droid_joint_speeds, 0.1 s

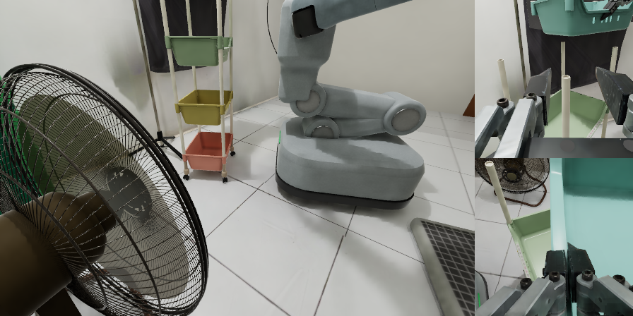R joints -52 -70 41 83 115 -26 -82, 362 -80 978, 29 67 -68, 95 -29 12, 3. L joints -13 59 17 -119 -121 22 69, 216 273 947, 64 -76 2, -76 -64 1, 40. Camera 76 1033 657, 16 -85 -50, -98 -19 0

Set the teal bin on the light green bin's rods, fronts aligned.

[-0.25, -0.09, 0.45, 0.10, 0.22, 0.39, 0.05, 1.00, 0.00, 0.00, 0.00, 0.00, 0.00, 0.00, 0.00, 0.60]
